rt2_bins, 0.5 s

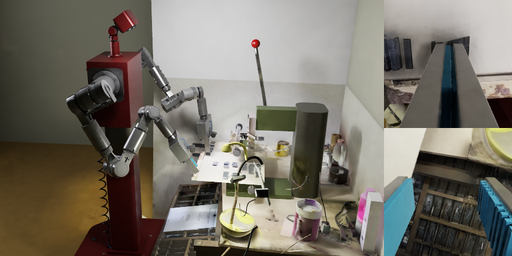R 374 -221 91, 54 12 -83, 20 -98 -1, 41. L 408 120 31, 13 -2 -99, -14 -99 0, 0. Camera 522 -1776 837, -10 93 -34, 99 10 0

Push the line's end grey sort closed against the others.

0 128 128 128 128 128 128 116 126 111 119 131 140 126 255
